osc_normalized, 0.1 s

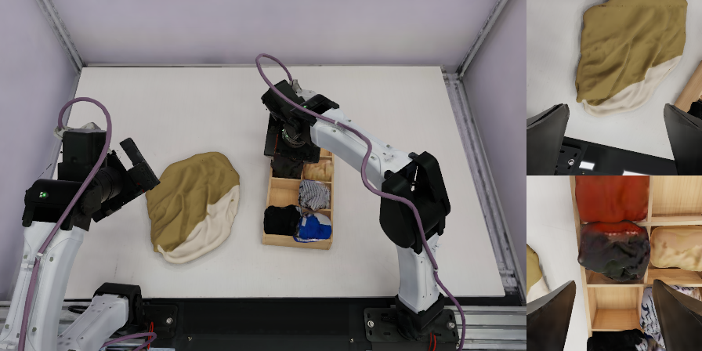R 366 -43 109, 44 1 -90, -11 -99 -7, 69. L 214 278 221, 64 3 -77, 43 -84 32, 86. Camera -171 13 947, 50 1 -87, 2 -100 0

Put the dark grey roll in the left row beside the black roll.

[0.005, 0.001, -0.017, -0.001, 0.006, -0.004, -0.60, 0.000, 0.000, 0.000, 0.000, 0.000, 0.000, -1.00]
